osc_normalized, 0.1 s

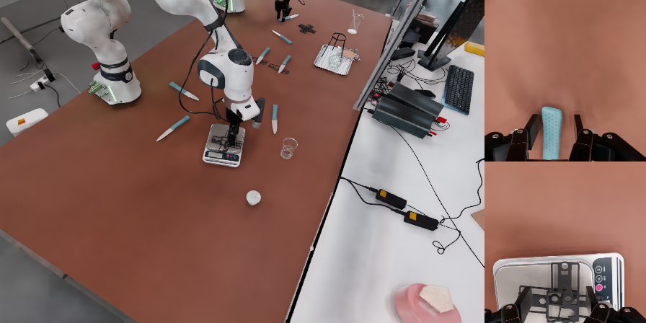R 578 -545 74, 1 1 -100, 29 -96 -1, 66. L 315 603 14, 1 -4 -100, -90 43 -3, 46. Camera 866 -1163 848, -21 55 -81, 88 46 8

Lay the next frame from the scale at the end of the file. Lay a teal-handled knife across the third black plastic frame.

[0.005, 0.002, -0.018, -0.002, -0.002, 0.003, -0.47, 0.000, 0.000, 0.000, 0.000, 0.000, 0.000, -0.02]
